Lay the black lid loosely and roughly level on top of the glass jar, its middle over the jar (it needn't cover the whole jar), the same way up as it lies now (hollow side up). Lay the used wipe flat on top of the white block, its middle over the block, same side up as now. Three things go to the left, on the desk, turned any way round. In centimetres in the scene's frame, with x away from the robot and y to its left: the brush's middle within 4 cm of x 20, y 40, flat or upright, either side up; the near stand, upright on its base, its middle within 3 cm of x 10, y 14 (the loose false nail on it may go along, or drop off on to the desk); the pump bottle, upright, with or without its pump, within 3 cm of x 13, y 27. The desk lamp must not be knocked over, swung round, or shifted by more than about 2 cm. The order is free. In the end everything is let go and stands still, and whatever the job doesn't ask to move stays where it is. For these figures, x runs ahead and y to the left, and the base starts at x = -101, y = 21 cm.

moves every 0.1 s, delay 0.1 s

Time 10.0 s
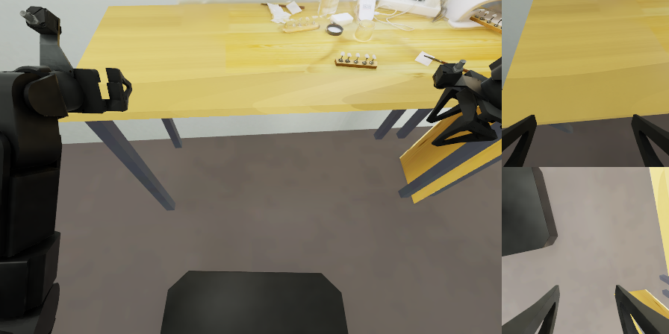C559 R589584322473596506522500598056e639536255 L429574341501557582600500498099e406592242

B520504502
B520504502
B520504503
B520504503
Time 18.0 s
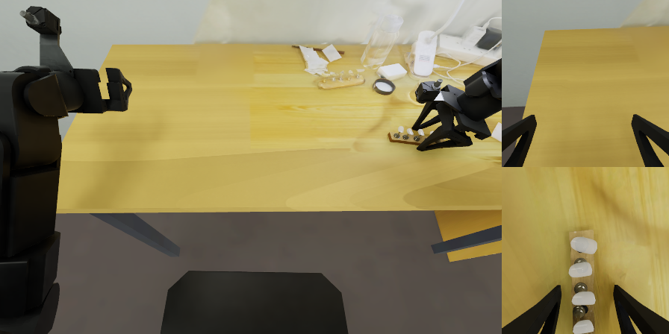C559 R590596325473596505517499599051e636538259 L428574338501557582600500499099e405593240

R499503498499500500490
R500502498499500500490
R500502498499500500490
R500502498499500500490
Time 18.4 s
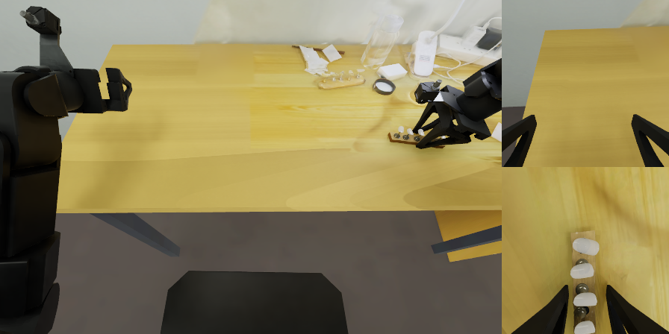C559 R589596324473596505516499599036e636538259 L428574338501557582600500499099e405593240

R500502499499500500490
R500502499499500500490
R500502499499501500490
R500502499499501500490
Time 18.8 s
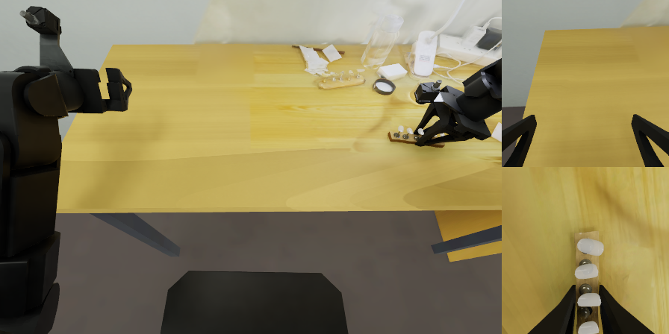C559 R589596324473596505516500599023e636538259 L428574338501557582600500499099e405593240

R501502499500500500490
R500502499500500500495
R501501500500500500495
R500493500500500500495
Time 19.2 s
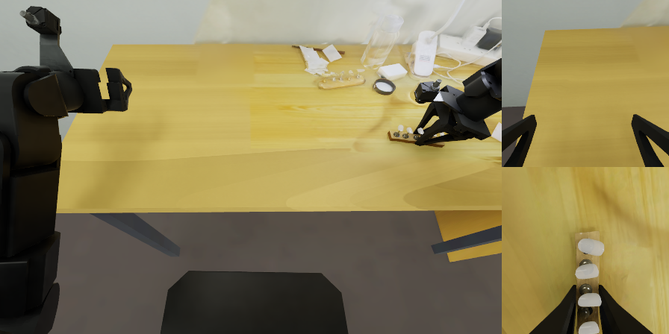C559 R589596324473596505517500599022e636538259 L428574338501557582600500499099e405593240

R501486500500500500505
R499481500
R500475502
R501482501
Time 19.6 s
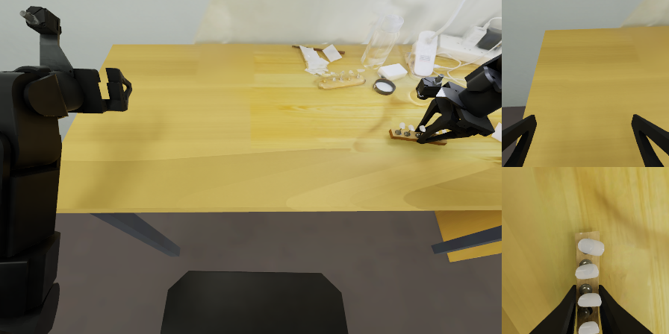C559 R589592324473596503517502599022e636536260 L428574338501557582600500499099e405593240

R501492500e502491499
R500498499e501494499
R502496500
R502495501
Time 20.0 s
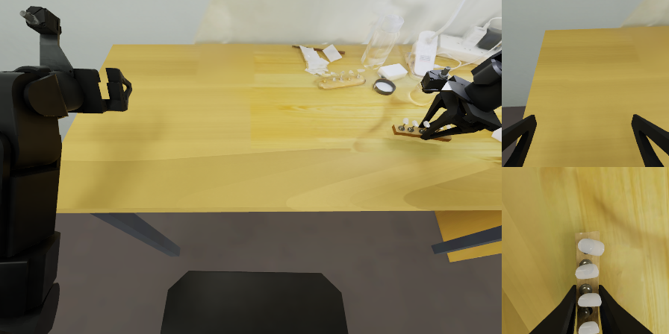C559 R588590324472596503517502599022e637534260 L428574338501557582600500499099e405593240

R502495500
R501496501
R501497501
R500498501
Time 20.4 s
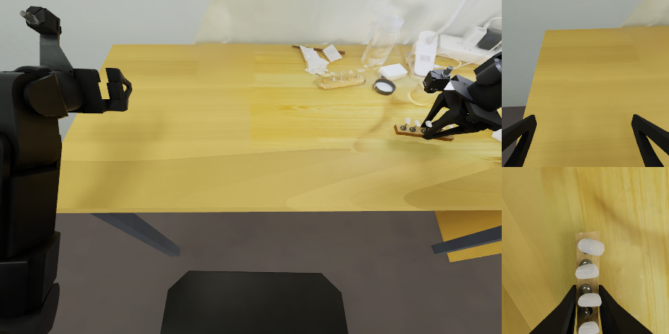C559 R589590324473596503517501599022e637533259 L428574338501557582600500499099e405593240

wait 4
R491499506
R481500511
R470500516
R460503518499497501500
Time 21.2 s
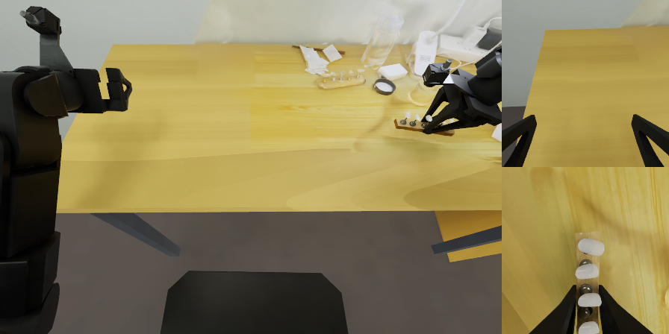C559 R588588327474596506519499598022e636533261 L428574338501557582600500499099e405593240

R459504518499498502500e482501532
R462503518e482497530
R468503517
R465505518
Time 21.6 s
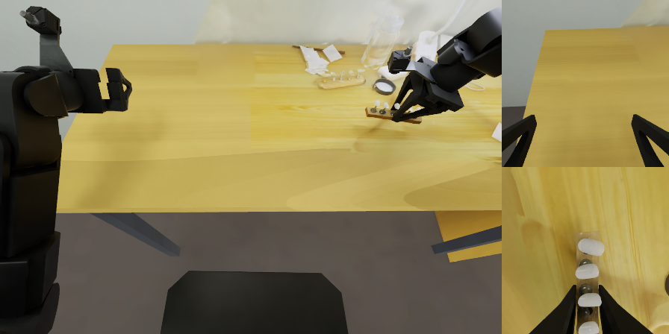C559 R574587335473596507518498598022e630533271 L428574338501557582600500499099e405593240

R463506517
R466505518e476497530
R478504512e484492521
R484506510
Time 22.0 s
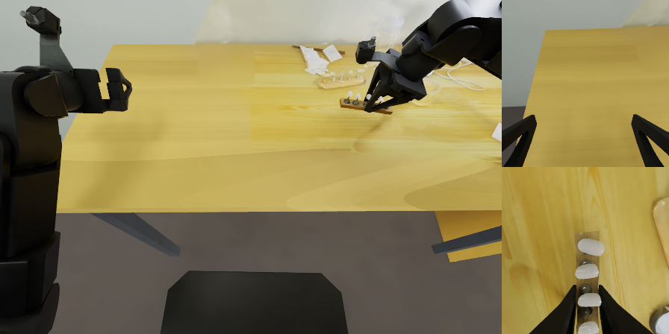C559 R562588341472596506517499598022e623534281 L428574338501557582600500499099e405593240

R483510509
R478512509
R482509506
R490511503e490498510
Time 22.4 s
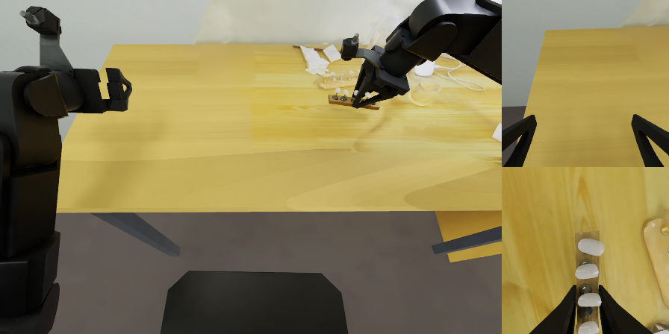C559 R557589345472596506517499598022e619534285 L428574338501557582600500499099e405593240

R494513502e493497508
R496513501
R495512501
R493513500
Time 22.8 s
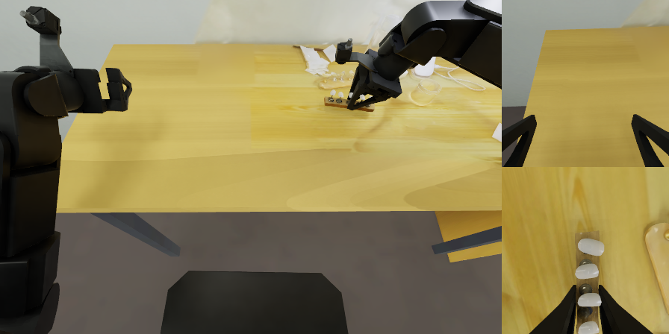C559 R556592346472596506518499598022e618533287 L428574338501557582600500499099e405593240

R493514499
R493513499
R494513498
R494511497
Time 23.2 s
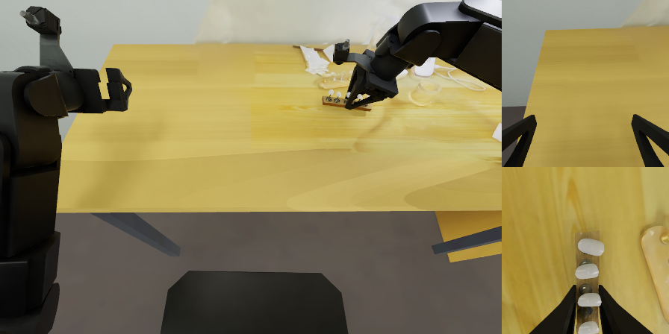C559 R556593348472596507518498598022e617534288 L428574338501557582600500499099e405593240

R495509497
R494508497
R494508497
R494508497
R496507497
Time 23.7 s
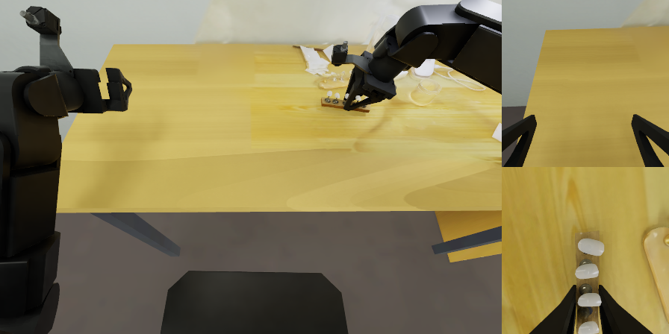C559 R555594347472596507518498598022e616534288 L428574338501557582600500499099e405593240

R499504498
hold
hold
hold
R500501500500500500524
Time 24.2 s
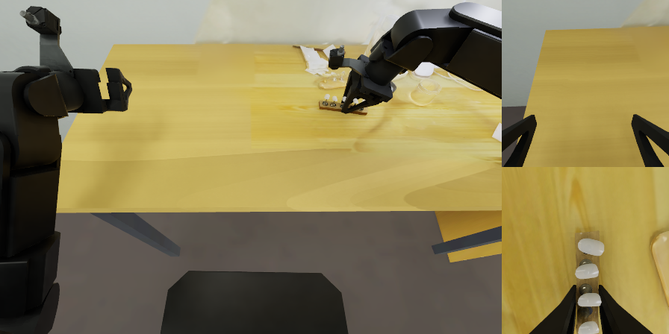C559 R554595347472596505517499598022e616535288 L428574338501557582600500499099e405593240

R500501500500500500524
R500500500500500499516
hold
hold
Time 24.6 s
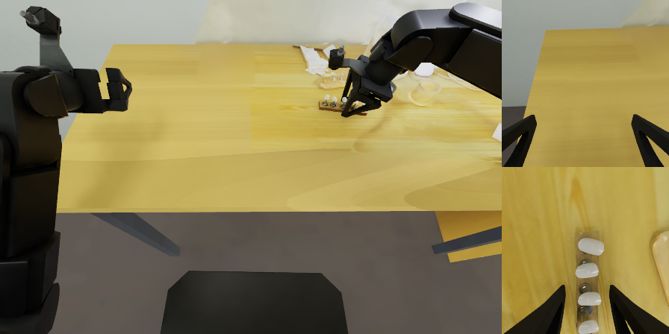C559 R554595347473596505517499598044e616535288 L428574338501557582600500499099e405593240

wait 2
R499488500
R499477500
R505469498
R514463499501501501500
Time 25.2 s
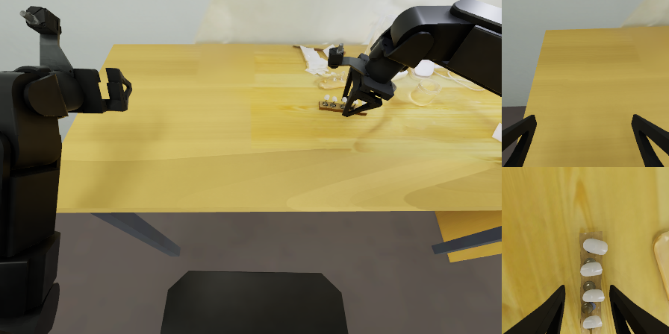C559 R554592346474596504517501599045e616533288 L428574338501557582600500499099e405593240

R529477496501505501500
R539491493501507500500
R541497490501506500500e525488475
R538499489500506500500e522489476
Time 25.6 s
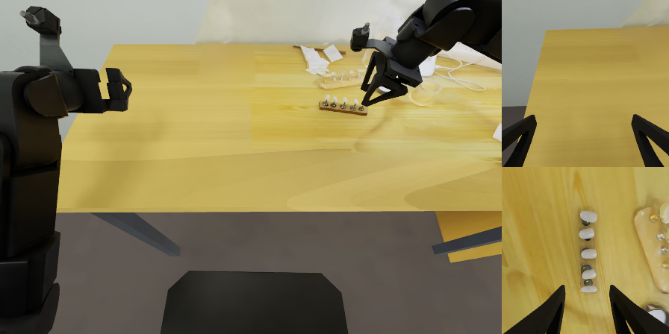C559 R562585345473596506522500598045e622528283 L428574338501557582600500499099e405593240

R540500488500506499500
R539496490501506500500
R540496490501506500500
R539497491501506500500
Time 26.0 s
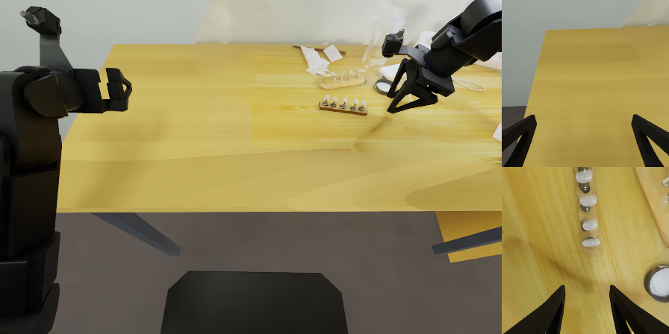C559 R576586340474596508529500596045e629526275 L428574338501557582600500499099e405593240

R539498490500506500500
R540497491500507500500
R541497492501508500500
R542497492501508500500
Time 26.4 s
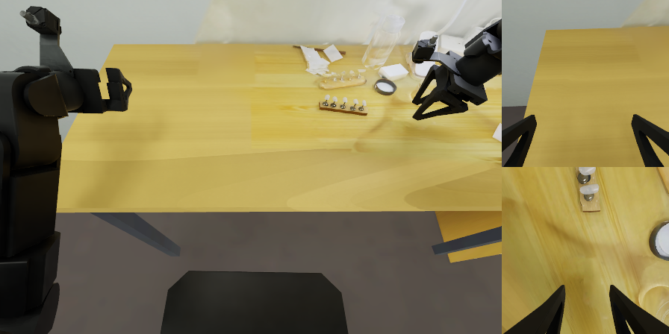C559 R588586336474596508534501594045e634524267 L428574338501557582600500499099e405593240

R543497492501507500500
R542497492501508500500
R543497492501509499500
R543497491501508499500
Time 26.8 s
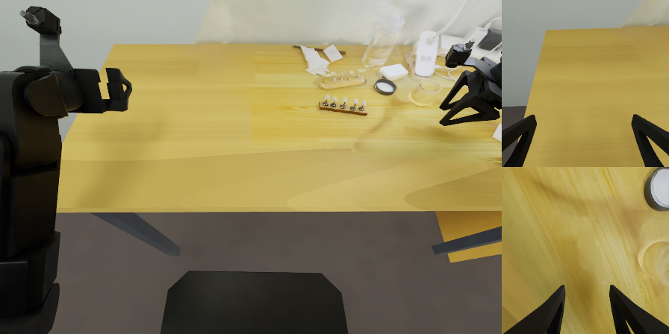C559 R602586333475596510541501591045e638522260 L428574338501557582600500499099e405593240

R542496492501507500500
R543497492501508500500
R544497491501509499500
R544497490501508499500
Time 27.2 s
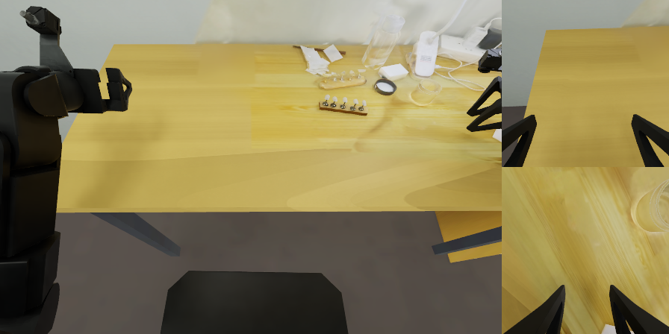C559 R615587329476596512547501588045e640521254 L428574338501557582600500499099e405593240

R544496490501508500500
R544496491501508500500
R545496490501508499500
R544496490501509499500
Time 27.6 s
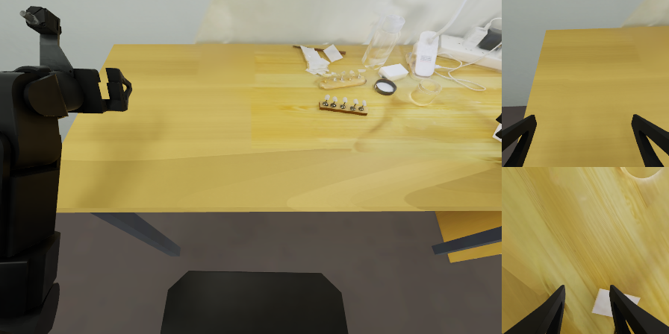C559 R628587325476596514552501585045e642520250 L428574338501557582600500499099e405593240

R544496490501509500500e504501488
R542496490501508500500e503502490
R530496494501507500500
R526495494501506500500
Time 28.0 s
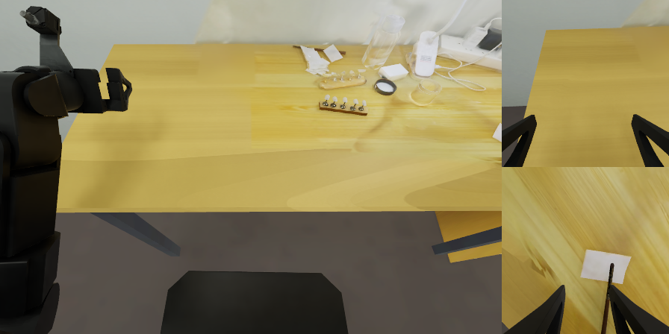C559 R641588322478596515558501581045e642520248 L428574338501557582600500499099e405593240

R525494494502505500500
R528495494502506499500
R522494494501505500500
R520495494501505500500
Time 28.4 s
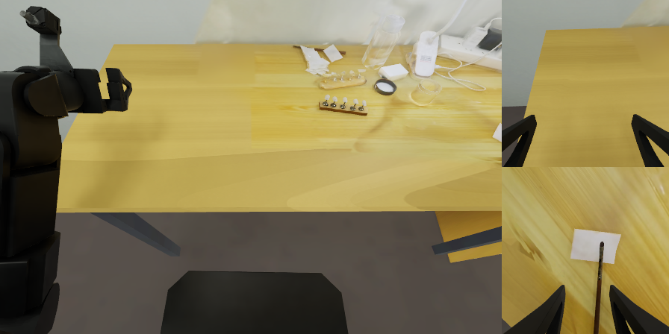C559 R648588321478596516561501579045e642520248 L428574338501557582600500499099e405593240

R517495496502504500500
R515494496501503500500
R514495496501503500500
R513494499502504500500
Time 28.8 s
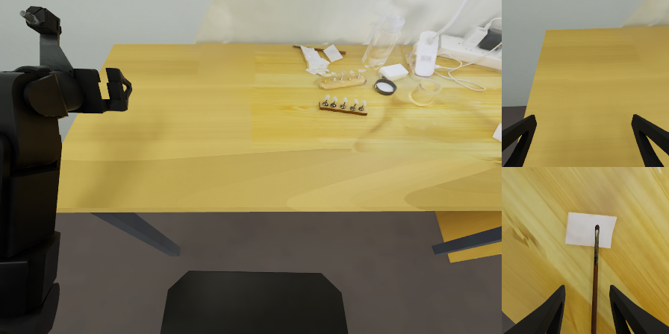C559 R653588319479596516563501577045e642520247 L428574338501557582600500499099e405593240

R512494499502503500500
R510494499502503500500
R509494499502503500500
R504494500
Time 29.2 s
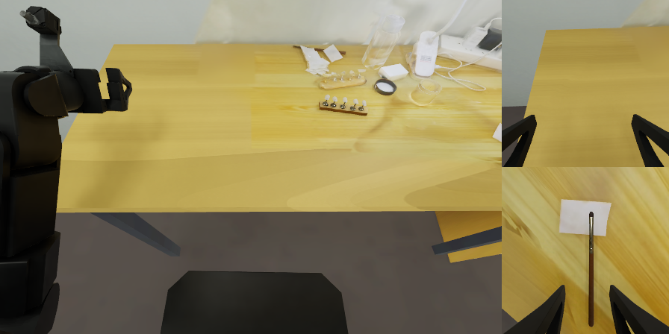C559 R656588318480597516565501576045e643520247 L428574338501557582600500499099e405593240

R504494501
R504495500
R504495500
R504495500
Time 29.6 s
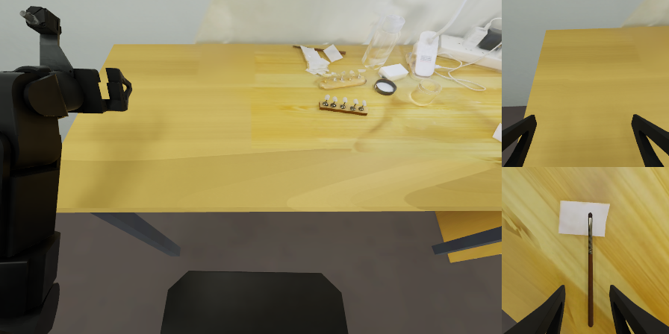C559 R656588318479596517565500576045e643520247 L428574338501557582600500499099e405593240

R504496499
R504497498
R504498499
R502498500
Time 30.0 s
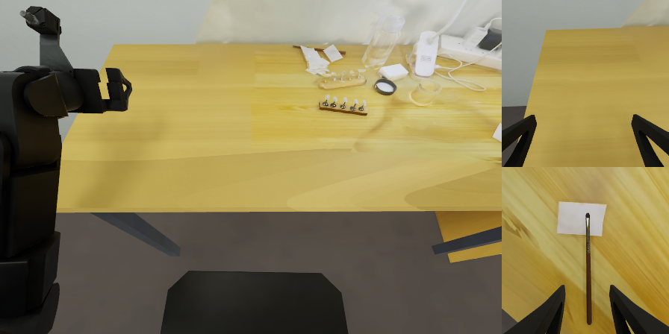C559 R656587318479596518566500575045e643520247 L428574338501557582600500499099e405593240

hold
hold
hold
R499508500
R498517500
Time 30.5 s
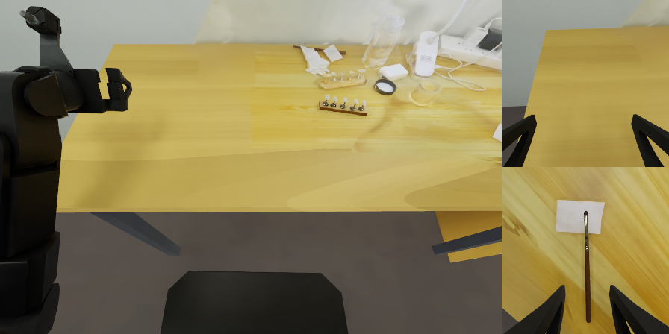C559 R657587318479596519566499575045e643520247 L428574338501557582600500499099e405593240

R498523499498501500500
R496524500
R496520503
R493518503
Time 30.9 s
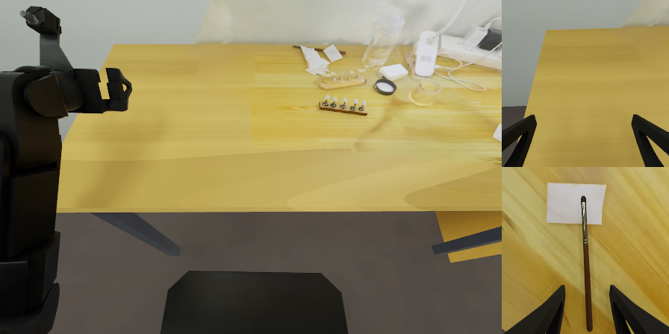C559 R658593317481596519568499574045e643522247 L428574338501557582600500499099e405593240

R494510504500499500495
R495506503500499500495
R496504502499499500490
R496504501499499500490
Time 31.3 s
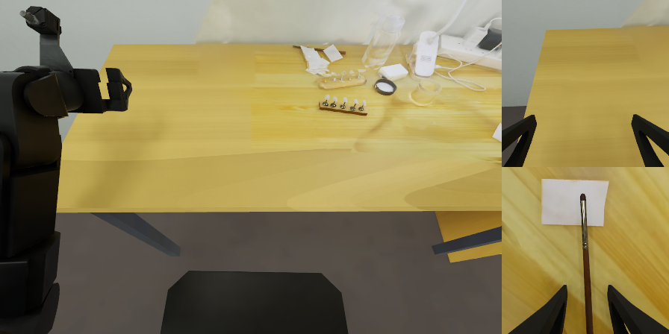C559 R658596317480596519568499573039e642523248 L428574338501557582600500499099e405593240

R495504503500499501490
R494504503500499501490
R496504502499499500490
R495504502499499500490
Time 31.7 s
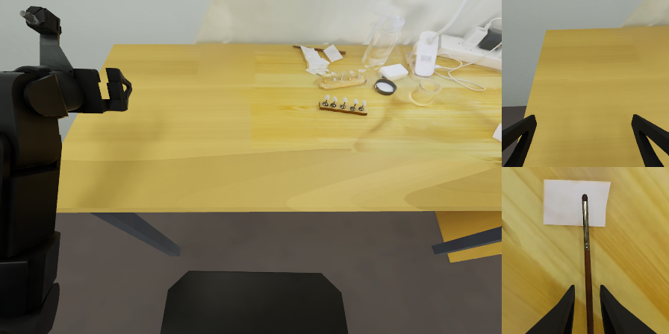C559 R658596317480596519568500574023e642523247 L428574338501557582600500499099e405593240

R496504503500499500490
R497504503500499500491
R497504502499499500493
R498504502499500500494
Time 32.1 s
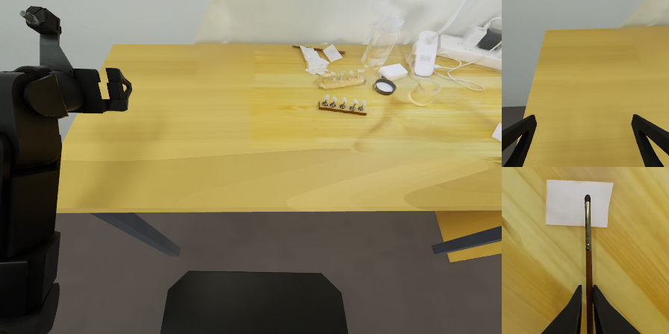C559 R657596317479596519567500575009e642523248 L428574338501557582600500499099e405593240

R499503503500501500495
R499503503500501500495
R499504502500500500495
R499504502500500500495
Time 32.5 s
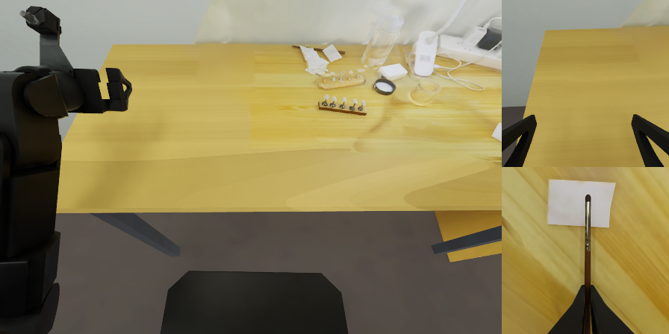C559 R657596317479596519567500575005e642523248 L428574338501557582600500499099e405593240

R499495502500500500505
R499488502
R499474502
R500463501
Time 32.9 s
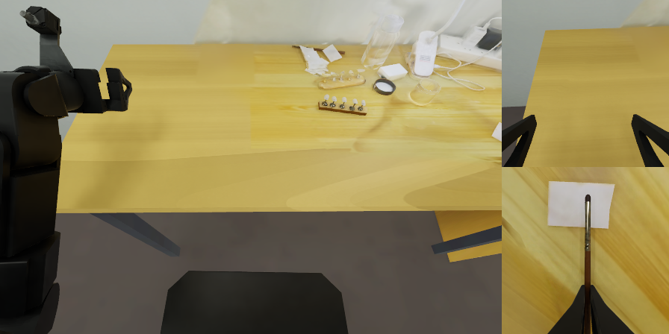C559 R657594318480596518567501574005e642523248 L428574338501557582600500499099e405593240

R502465500
R507471495
R507484493
R505491495
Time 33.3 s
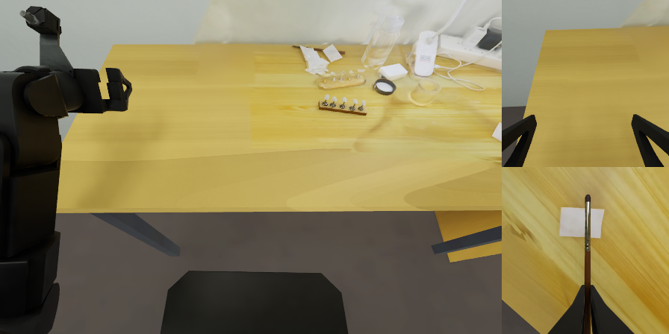C559 R655584319479596518567500574005e643519247 L428574338501557582600500499099e405593240

R504496494
R505496495
R505496495
R505496495
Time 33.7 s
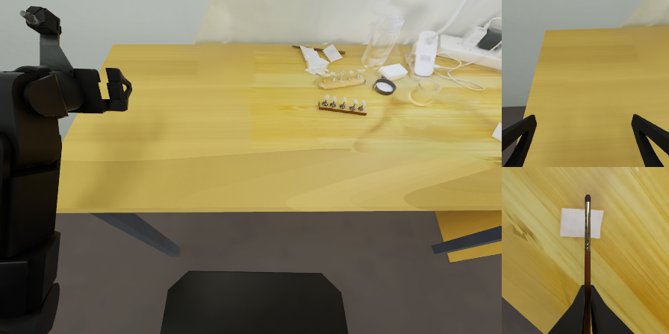C559 R655583319479596518566500575005e643519247 L428574338501557582600500499099e405593240

R505496496
R502497498
hold
hold
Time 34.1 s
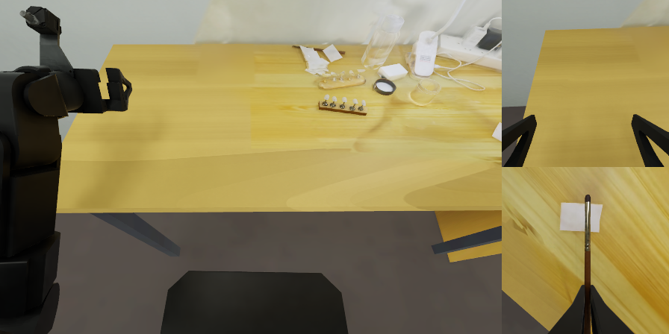C559 R657582318480596518567500574005e643518246 L428574338501557582600500499099e405593240

hold
R489500504500501500500
R479500507
R469502507499499499500
R464502508
R462502507499498500500
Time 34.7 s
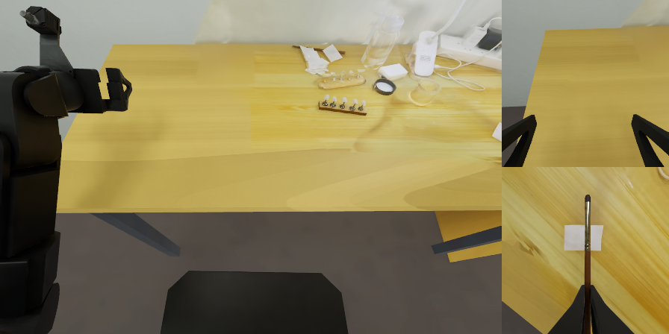C559 R649581322480596521570499571005e643517244 L428574338501557582600500499099e405593240

R462503508499499500500
R463505507
R462505507498499500500
R460505508
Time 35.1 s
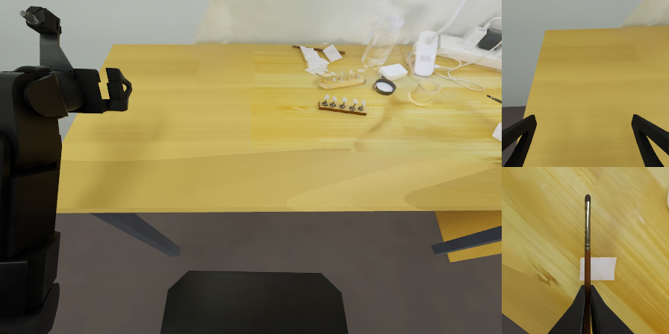C559 R636580326482596521572498570005e643517244 L428574338501557582600500499099e405593240

R459505509499499501500
R456506511
R454507511499497501500
R454506511499498501500
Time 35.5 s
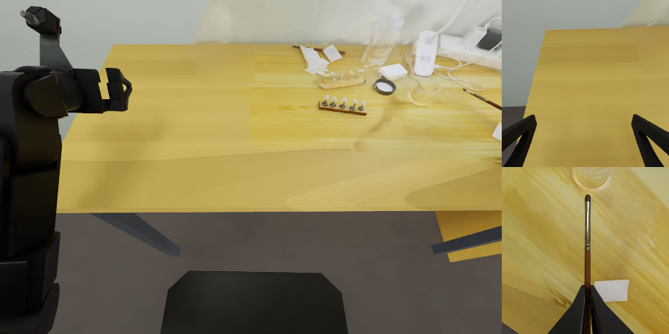C559 R625580330483596522574498567005e643518246 L428574338501557582600500499099e405593240

R455505510
R456505511499498501500
R456504512
R456503511500499501500
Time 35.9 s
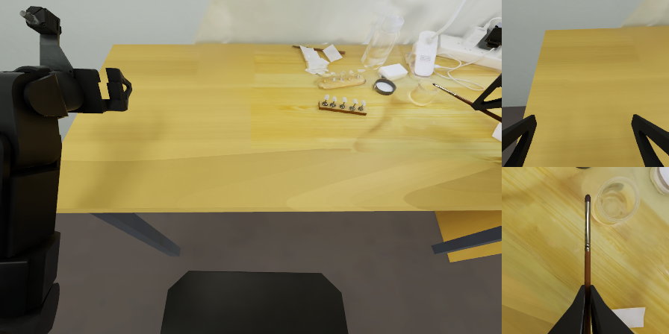C559 R611581335483596521575499566005e641520252 L428574338501557582600500499099e405593240

R456503511
R456503510499498501500
R456504512
R456502512500499500500
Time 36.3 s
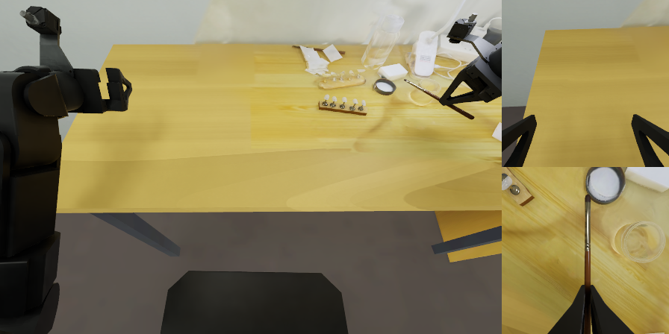C559 R597582339483596521577500564005e638523259 L428574338501557582600500499099e405593240

R458500513
R458500512501498500500
R459500513
R459501512501499500500
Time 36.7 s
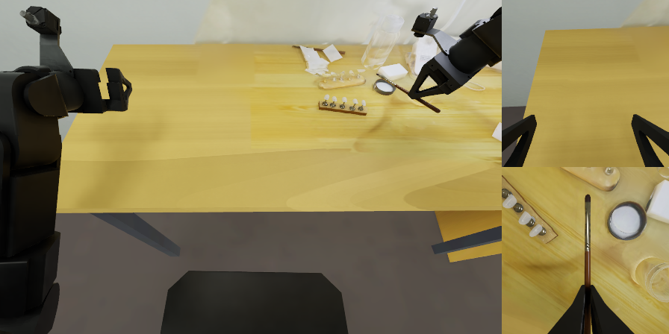C559 R583582344483596520578501562005e633527268 L428574338501557582600500499099e405593240

R458500513
R458500512501499500500
R459500513
R459500512501499499500e477498528
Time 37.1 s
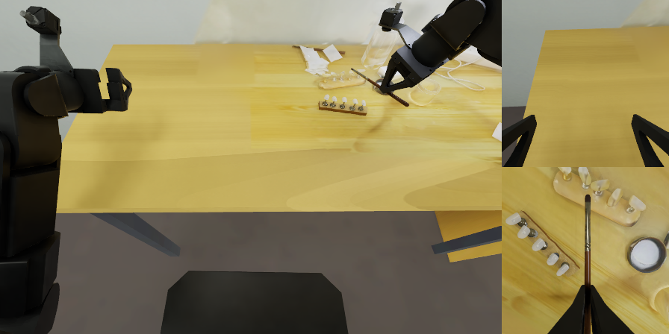C559 R569582348483596521580501560005e627529277 L428574338501557582600500499099e405593240

R460500513501500499500e475496528
R461499513501500499500
R460500513
R461502513500500500500
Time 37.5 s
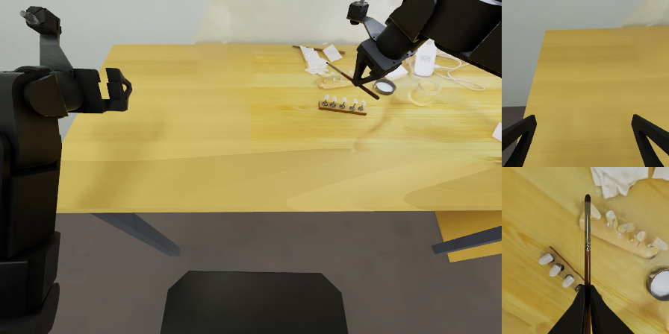C559 R555582352484596522580500559005e619529287 L428574338501557582600500499099e405593240

R463501514500501500500
R463500514501502500500e470494524
R463501515e468492524
R462499513500500499500
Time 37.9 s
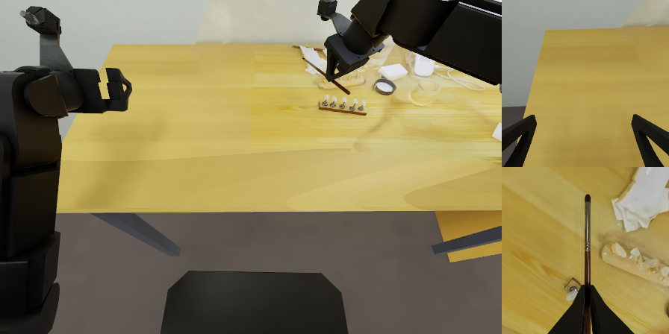C559 R542582357484596522582500557005e608529295 L428574338501557582600500499099e405593240

R461501513
R461502513500501500500
R463501514500502500500
R463500514500502500500e463493518
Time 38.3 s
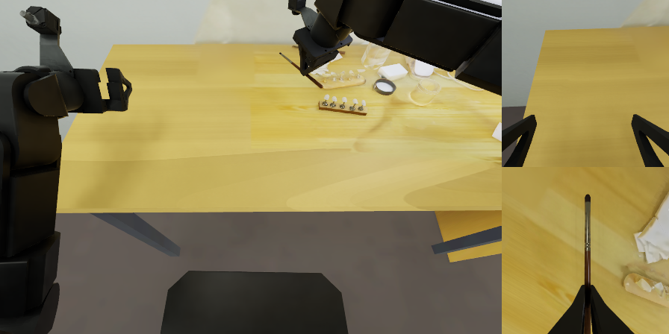C559 R528582362484596522583501556005e596528303 L428574338501557582600500499099e405593240

R462500514e462492517
R463499513501502499500
R462500513
R462502512500501499500
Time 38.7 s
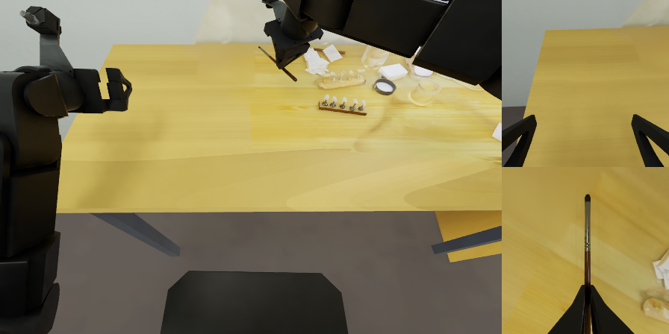C559 R514582366485596523584501554005e583526309 L428574338501557582600500499099e405593240

R463501514500502499500
R464504514
R466508513501502500500
R479508509
